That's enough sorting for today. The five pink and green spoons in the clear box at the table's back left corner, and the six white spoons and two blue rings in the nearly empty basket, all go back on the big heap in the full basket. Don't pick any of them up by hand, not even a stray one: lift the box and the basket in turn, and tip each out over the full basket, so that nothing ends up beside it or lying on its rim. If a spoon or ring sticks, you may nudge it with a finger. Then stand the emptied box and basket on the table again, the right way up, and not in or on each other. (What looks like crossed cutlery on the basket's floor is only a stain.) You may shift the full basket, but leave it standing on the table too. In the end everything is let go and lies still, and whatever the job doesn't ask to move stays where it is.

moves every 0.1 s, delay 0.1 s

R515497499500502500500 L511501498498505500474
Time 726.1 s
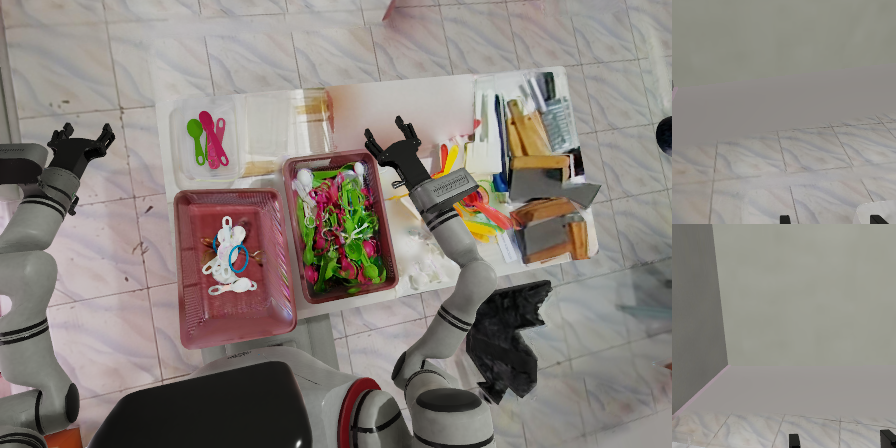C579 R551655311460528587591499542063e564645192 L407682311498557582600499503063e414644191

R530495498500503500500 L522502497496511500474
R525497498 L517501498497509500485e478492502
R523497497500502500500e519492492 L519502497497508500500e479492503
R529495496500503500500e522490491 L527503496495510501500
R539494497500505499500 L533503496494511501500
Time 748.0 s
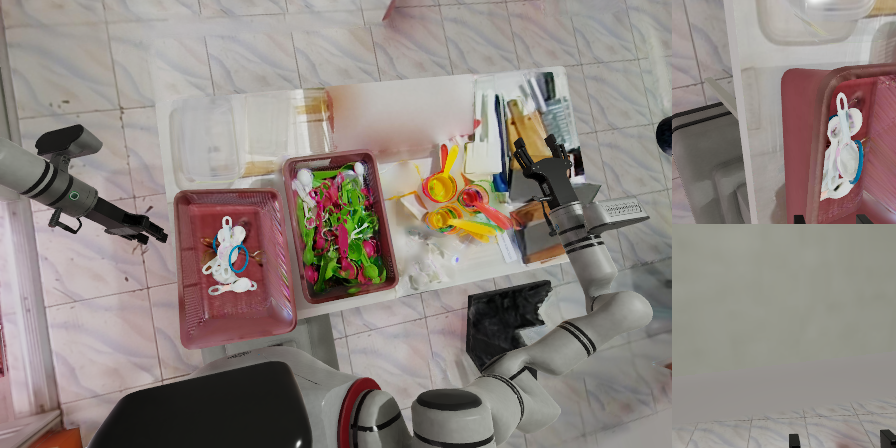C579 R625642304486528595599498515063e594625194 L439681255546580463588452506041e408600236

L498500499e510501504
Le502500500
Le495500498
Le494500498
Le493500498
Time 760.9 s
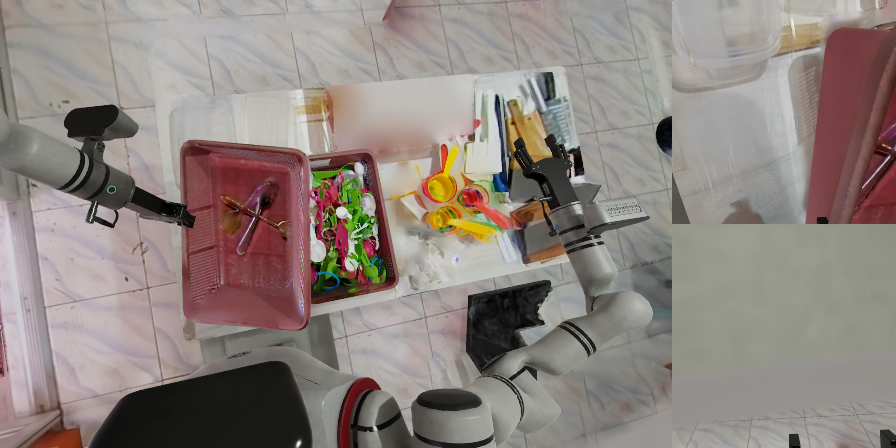C579 R625642304486528595599498515063e594625194 L458668261544586474588453494007e401588235

L484519485492499507494
L484523484491498507494
L482526481490498508494
L489517487494499505494
L491519489495500503494e507516500
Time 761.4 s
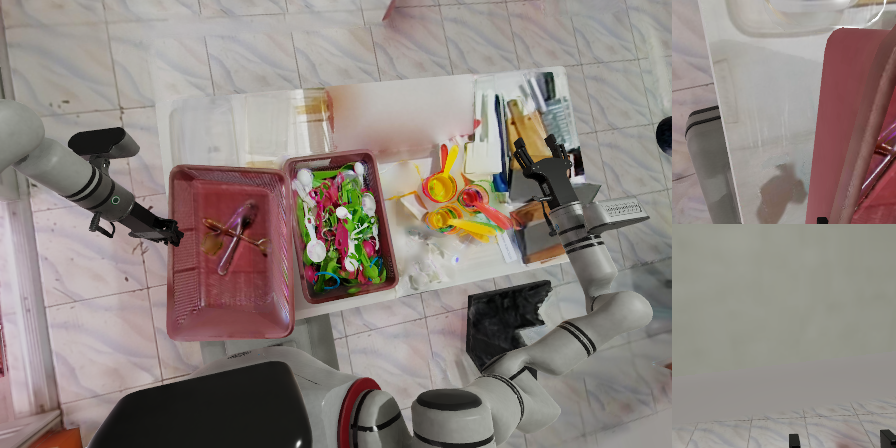C579 R625642304486528595599498515063e594625194 L450679253534586462593465504007e406593237

L489525488494499504494e511521501
L488527485493499505494
L493518490496500503494
L496516493498500502494
L496516495498500501494
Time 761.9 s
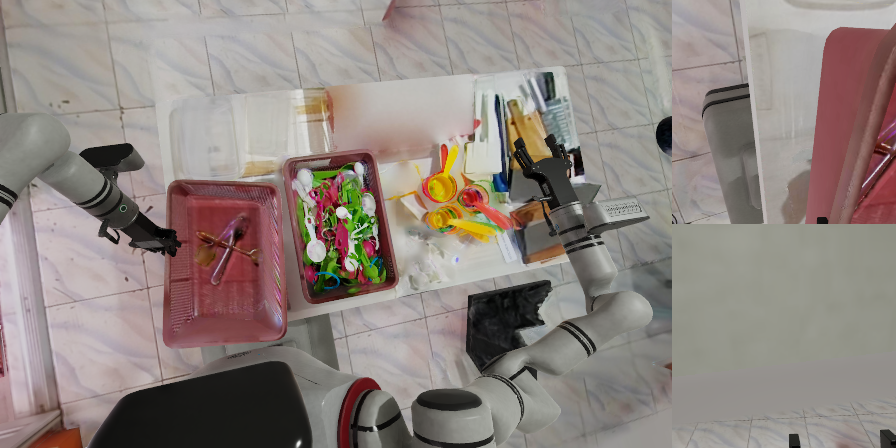C579 R625642304486528595599498515063e594625194 L446689248530584455595470507007e410600237

L496515496
L498511496499500501494
L498509497
L497508499499500501494
L498508499
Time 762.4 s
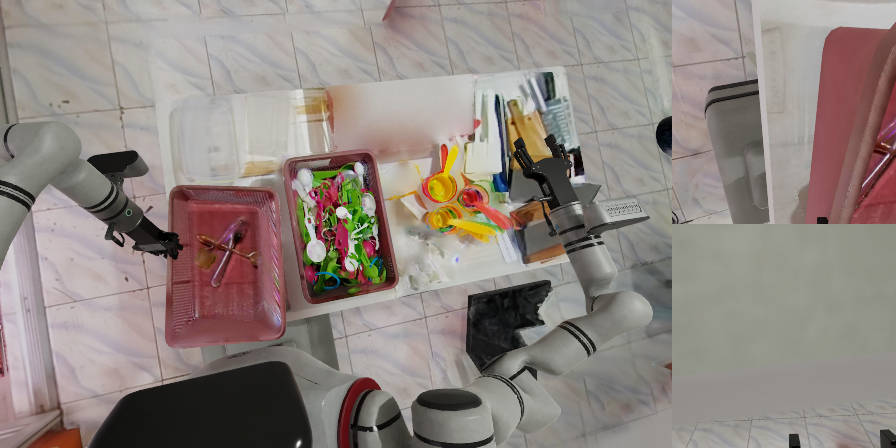C579 R625642304486528595599498515063e594625194 L445695247529584454595471508007e414604237

L500507498
L499507498
L498506498
L498503499
L498502500
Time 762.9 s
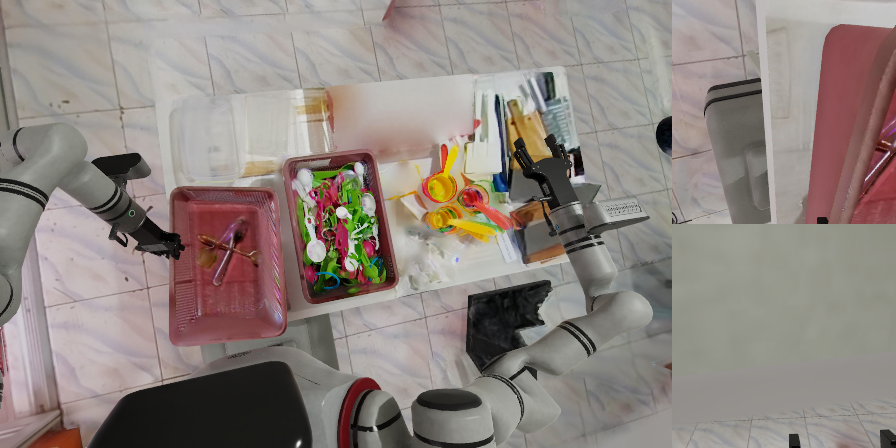C579 R625642304486528595599498515063e594625194 L445698246529583453595471509007e418607237

L498502499
L498502499
L497502500
L496502501
L496502501
